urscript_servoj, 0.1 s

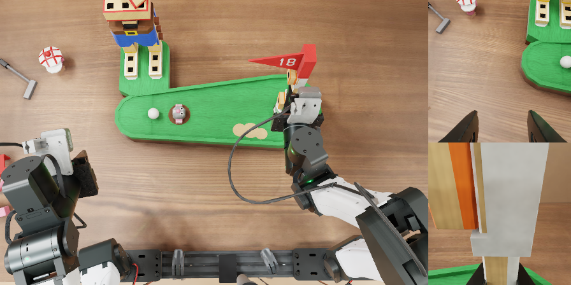R joints 27 88 20 59 28 4, 373 -152 159, 99 -3 -13, -3 -100 0, 16. L joints 17 34 44 -53 5 6, 207 299 218, 73 13 -67, 17 -99 -1, 38. Camera 32 22 907, 28 1 -96, -1 -100 -1
servoj([0.4655, 1.5357, 0.3483, 1.0383, 0.4940, 0.0650]) # right
rq_move(214) # right
servoj([0.2996, 0.5939, 0.7717, -0.9191, 0.0911, 0.1055]) # left
rq_move(156) # left

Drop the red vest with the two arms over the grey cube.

servoj([0.4676, 1.5737, 0.3345, 1.0889, 0.4957, 0.0671]) # right
rq_move(219) # right
